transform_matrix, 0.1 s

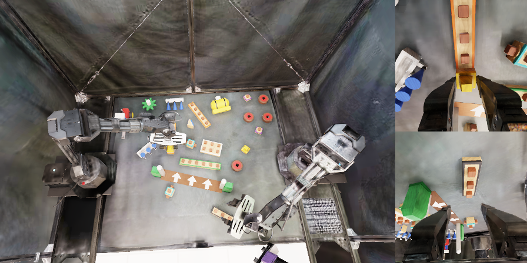R -193 -103 78, 25 43 -87, -86 51 0, 47. L 100 122 39, -1 -1 -100, -7 -100 1, 30. Camera -276 10 1033, 42 -2 -91, -5 -100 0
right matrix: -0.444 -0.862 0.246 -0.193 -0.749 0.508 0.425 -0.103 -0.491 0.005 -0.871 0.078; gripper: 0.047
left matrix: 0.997 -0.072 -0.006 0.100 -0.073 -0.997 -0.007 0.122 -0.005 0.007 -1.000 0.039; gripper: 0.030

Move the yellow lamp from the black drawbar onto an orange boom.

right matrix: -0.443 -0.862 0.246 -0.193 -0.750 0.507 0.425 -0.103 -0.491 0.004 -0.871 0.078; gripper: 0.048
left matrix: 0.997 -0.072 -0.010 0.099 -0.072 -0.997 0.008 0.126 -0.011 -0.007 -1.000 0.033; gripper: 0.000
